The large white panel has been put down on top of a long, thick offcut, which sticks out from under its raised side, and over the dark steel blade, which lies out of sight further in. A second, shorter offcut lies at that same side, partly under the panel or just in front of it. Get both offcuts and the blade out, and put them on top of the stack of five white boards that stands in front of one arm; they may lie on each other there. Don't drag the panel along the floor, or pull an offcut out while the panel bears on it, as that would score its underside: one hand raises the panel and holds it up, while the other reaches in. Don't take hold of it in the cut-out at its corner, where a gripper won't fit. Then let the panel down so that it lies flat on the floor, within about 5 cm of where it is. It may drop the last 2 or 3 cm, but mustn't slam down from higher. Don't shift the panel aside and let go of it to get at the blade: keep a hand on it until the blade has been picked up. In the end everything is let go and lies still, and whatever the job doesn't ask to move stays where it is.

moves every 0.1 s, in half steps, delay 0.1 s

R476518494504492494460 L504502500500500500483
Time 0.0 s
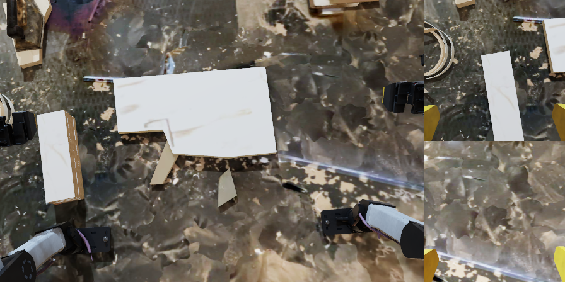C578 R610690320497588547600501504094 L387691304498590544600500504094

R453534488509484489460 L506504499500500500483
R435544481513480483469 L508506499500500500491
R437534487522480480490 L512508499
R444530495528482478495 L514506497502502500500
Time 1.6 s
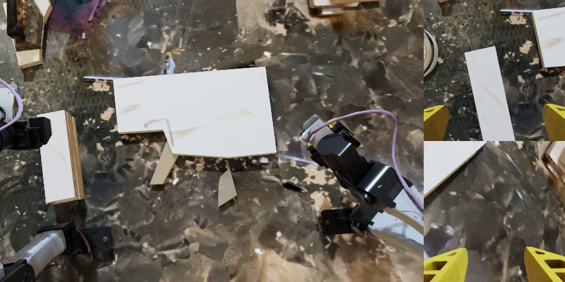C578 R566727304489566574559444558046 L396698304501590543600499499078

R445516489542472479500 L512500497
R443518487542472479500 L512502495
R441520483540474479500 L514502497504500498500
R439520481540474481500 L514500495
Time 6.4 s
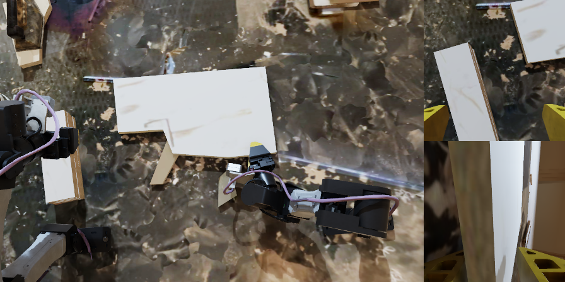C578 R530760302479535591497406535023 L413709300508590543599497488078

R504490500498498498477 L560540499506508495500
R506480501496498496477 L560538503508506495500
R508456505493496491477 L562538503508508495500
R509434509489496489490 L564536503511508493500
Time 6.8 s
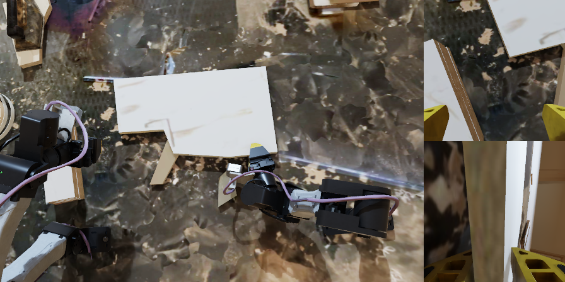C578 R530758302479536591496407536023 L422717298513590542598496480078

R506416519481496488490 L560532505511506493500
R506412525473494488478 L558530505511506493500
R506432521473494488480 L544520508508504495500
R502436522469494489480 L544522506508504495500
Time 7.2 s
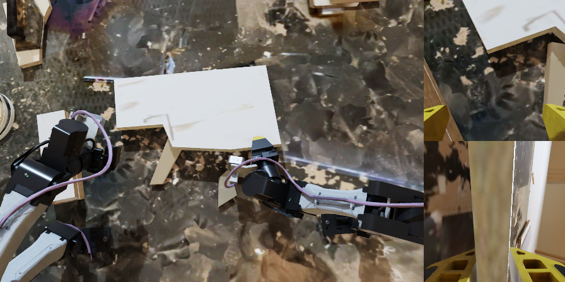C578 R531745306480545587494411545020 L432724296518589543596494473078

R500436524464494493481 L548526506508506495500
R502448520468494493490 L542524504506504497500
R504446524464494495490 L544528504506504497500
R502442528462494497490 L550530504506506495500
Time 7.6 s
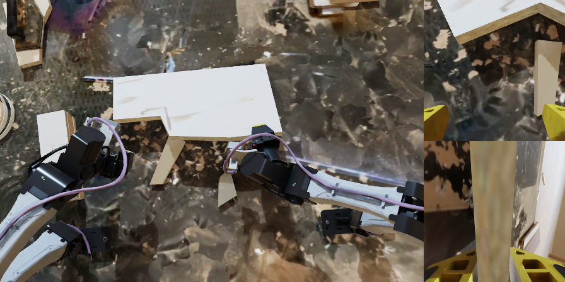C578 R530734311482559579493419559019 L439728295522587545594492467078

R502450522466494497490 L542530504504504496500
R504450526464494497490 L546534502504506496500
R503450530460494495490 L552536502506506497500
R502460524466494495490 L544530504504504496500
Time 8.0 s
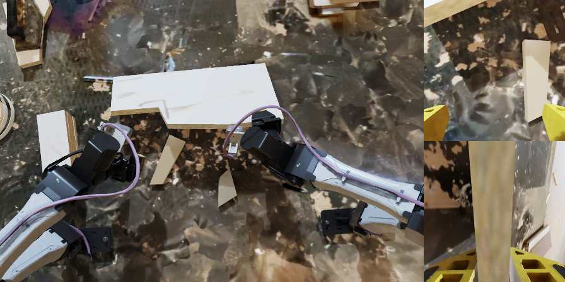C578 R529726317482570570493429570019 L446733293526586545592492462078

R502462528466494497490 L544532504504504496500
R501462532464494497490 L548530504506504497500
R502466528466496497490 L542530504506504497500
R499468532470496499490 L544532500504504496500
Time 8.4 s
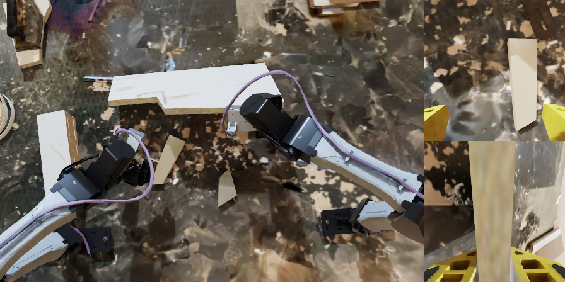C578 R528718325483579560493439579018 L453739291529585544590491457078

R500476528472496502490 L540528503504502496500
R499474530474496502490 L540526503504502496500
R498480524478496502490 L534522503
R499486516482496502490 L528520504504500498500
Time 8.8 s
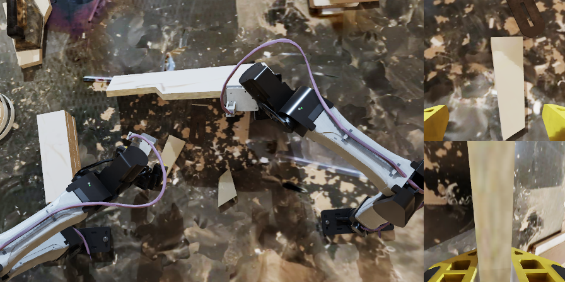C578 R528713332484584551493447585017 L459743290533584544588490454078

R499490510486496503490 L524520504
R499492508488496503490 L522520502502500500500
R499492506488498503490 L518520502
R499492506490498503490 L516518503502500500500
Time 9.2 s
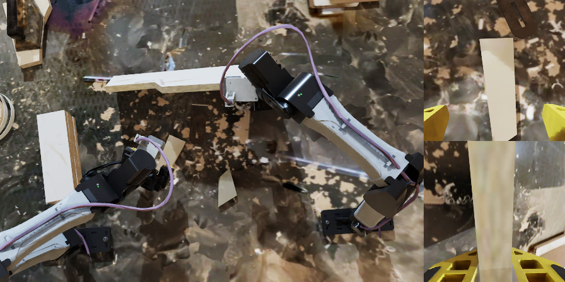C578 R527712334484586548493450587017 L462745290534583544588489453078

R499492508490498503490 L514518501
R499492506492498505490 L514518501
R499492506492498505490 L514518501
R500494504494498505490 L508514503
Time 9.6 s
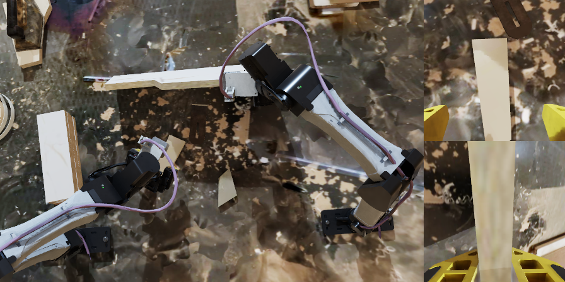C578 R527711336485587546493452588017 L465747289535583544587489452078

R500496502494498505490 L504510504
R500496500494498505490 L500508504
R498496500494498505490 L500510504
R498496500494498505490 L500510504
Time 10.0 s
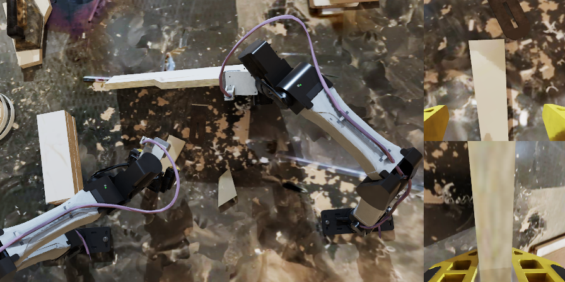C578 R527711336485588546493453588017 L465747290535582545587489452078

R500498498496498506490 L500510504
R500498498496498506490 L498508502
R498498496496498504490 L500504502
R498498496496498504490
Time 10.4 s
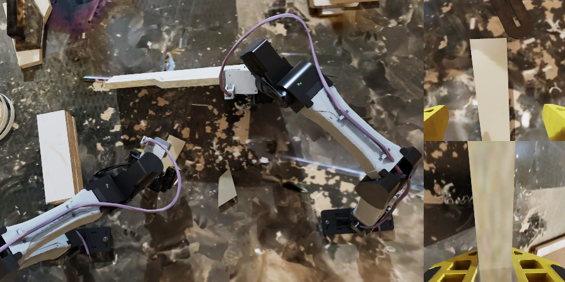C578 R527711337484588545493453588017 L465748290533583545588490453078

R498500496
R498500496
R497500494
R497500494
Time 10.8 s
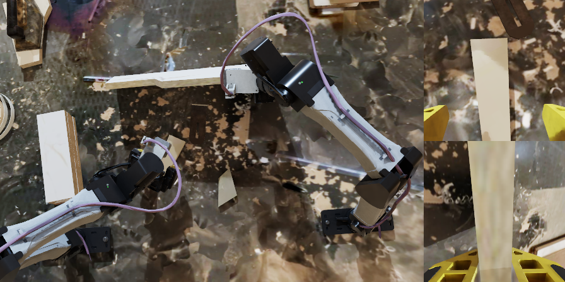C578 R527710337484588545493454588017 L465748290533583545588490453078

R497500494
R497500494 L505528506493498507500
R497500494 L513556513487496515500
R497500494 L514574519482494519500
R497500494 L518568526483492517500
R497500494 L518542528489492509500
